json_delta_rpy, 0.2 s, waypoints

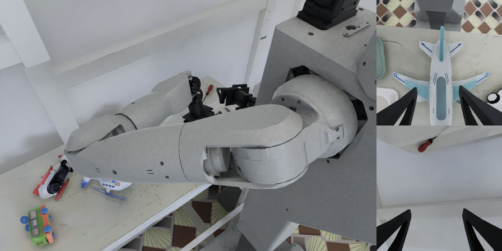R 468 -147 175, 94 -17 -30, 22 96 17, 74. L 373 46 119, -39 -4 -92, -9 100 -1, 62. Camera -145 481 945, 53 -37 -76, -58 -82 0

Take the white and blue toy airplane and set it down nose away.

{"done": true}
